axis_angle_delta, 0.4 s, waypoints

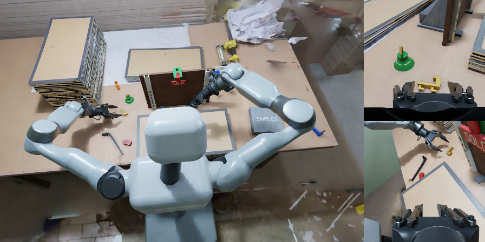R 396 -100 261, -15 74 -65, 81 -29 -52, 32. L 549 327 47, 33 -68 -65, -90 -44 0, 71. Camera -193 -37 1215, 47 -3 -88, -9 -100 -1

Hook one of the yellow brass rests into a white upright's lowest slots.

right position: 1.6 0.6 0.5; rotation: -0.59 0.14 -0.79 12.4; gripper: 3.2
left position: 0.2 1.4 -1.0; rotation: -0.03 -0.03 -1.00 6.6; gripper: 7.0
